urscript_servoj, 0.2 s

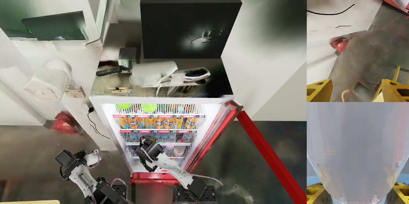R joints 52 175 70 87 56 14, 379 31 304, 98 -10 -17, -10 -99 0, 54. L joints 54 53 23 -34 19 112, 163 366 513, 50 15 -85, -75 -42 -51, 54. Camera -99 -22 1448, 57 1 -82, 1 -100 -1
servoj([0.9037, 3.0468, 1.2291, 1.5111, 0.9839, 0.2476]) # right
rq_move(108) # right
servoj([0.9419, 0.9244, 0.4005, -0.5957, 0.3347, 1.9599]) # left
rq_move(110) # left

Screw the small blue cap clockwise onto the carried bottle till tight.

servoj([0.9031, 3.0469, 1.2293, 1.5111, 0.9831, 0.2473]) # right
rq_move(74) # right
servoj([0.9825, 0.9375, 0.3844, -0.5634, 0.3519, 1.9555]) # left
rq_move(108) # left
